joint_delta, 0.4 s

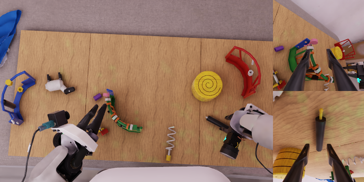R joints -83 -53 134 -3 -109 -2 -18, 225 -211 51, 13 21 -97, -87 50 -1, 29. L joints -1 45 -34 -31 -85 24 -3, 260 113 166, 83 -44 -34, -8 -70 71, 28. Camera 141 26 1058, 18 0 -98, -3 -100 0

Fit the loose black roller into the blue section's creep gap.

R514512495512502504504499 L500500500500500500500501
